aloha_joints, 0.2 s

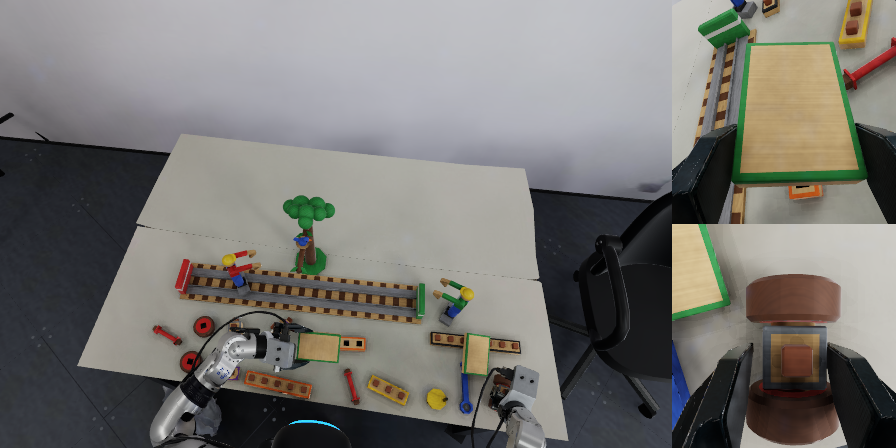R joints 6 -73 -27 10 68 64 6, 218 -412 39, 48 -14 -87, -29 -96 -1, 39. L joints -35 59 -20 -18 -20 9 -54, 268 51 115, 20 -85 -49, -91 3 -42, 64. Camera 49 -21 1073, 49 3 -87, 9 -100 1
[-0.616, 1.035, -0.353, -0.308, -0.355, 0.151, -0.934, 0.78, 0.101, -1.273, -0.470, 0.178, 1.185, 1.123, 0.107, 0.48]

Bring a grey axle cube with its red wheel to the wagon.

[-0.616, 1.035, -0.353, -0.308, -0.355, 0.151, -0.934, 0.27, 0.106, -1.271, -0.468, 0.180, 1.181, 1.115, 0.111, 0.00]
